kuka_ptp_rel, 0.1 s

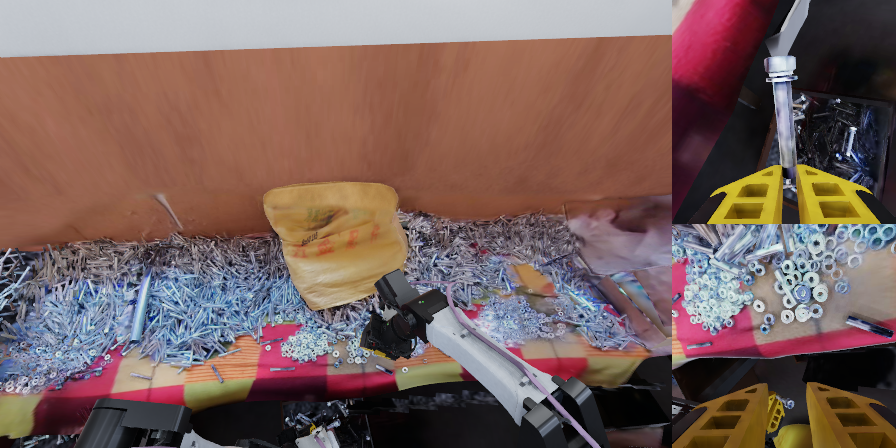R joints 32 90 70 -54 -18 46, 253 -90 442, 5 39 -92, -18 -90 -39, 23. L joints -89 94 20 18 -34 -13, 96 32 301, 56 -46 -69, -80 -50 -32, 7. Camera -63 -19 1189, 69 3 -73, 6 -100 1

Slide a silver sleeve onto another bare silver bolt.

R: PTP_REL {A1 -0.26, A2 -0.86, A3 -1.78, A4 1.63, A5 -0.03, A6 -2.89}
R: GRIP(23.1)
L: PTP_REL {A1 0.98, A2 2.32, A3 -0.03, A4 1.75, A5 2.59, A6 0.87}
L: GRIP(0.0)
